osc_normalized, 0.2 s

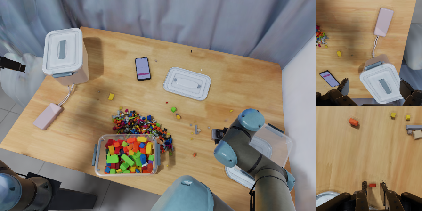R 414 -398 38, 0 0 -100, 98 17 0, 25. L 375 413 399, 44 1 -90, -1 100 1, 88. Camera 100 -175 897, 46 13 -88, 27 -96 0

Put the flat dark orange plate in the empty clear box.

[0.000, 0.001, -0.057, 0.000, 0.000, 0.000, 0.42, 0.000, 0.000, 0.000, 0.000, 0.000, 0.000, -1.00]
